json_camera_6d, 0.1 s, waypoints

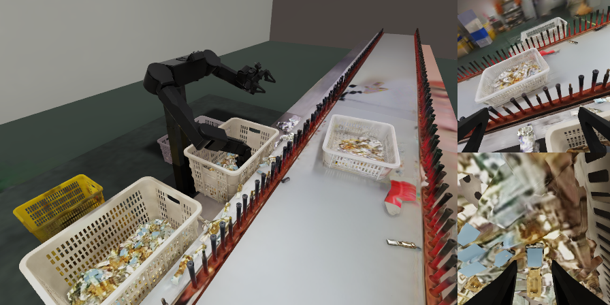R 90 120 1433, 0 83 56, 53 47 -70, 39. L 224 -371 1295, 78 55 -29, -62 67 -40, 100. Base. Camera 980, 0 -83 -56
{"right": {"position": [0.090, 0.120, 1.433], "rotation": [0.848, -0.296, 0.439, 0.530, 0.473, -0.704], "gripper": 0.039}, "left": {"position": [0.224, -0.371, 1.295], "rotation": [0.029, -0.492, -0.870, -0.623, 0.671, -0.401], "gripper": 0.100}, "base": [0.000, 0.000, 0.000]}

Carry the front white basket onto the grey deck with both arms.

{"right": {"position": [0.088, 0.117, 1.434], "rotation": [0.848, -0.297, 0.439, 0.530, 0.474, -0.703], "gripper": 0.044}, "left": {"position": [0.224, -0.357, 1.310], "rotation": [0.029, -0.493, -0.870, -0.623, 0.672, -0.401], "gripper": 0.092}, "base": [0.000, 0.000, 0.000]}
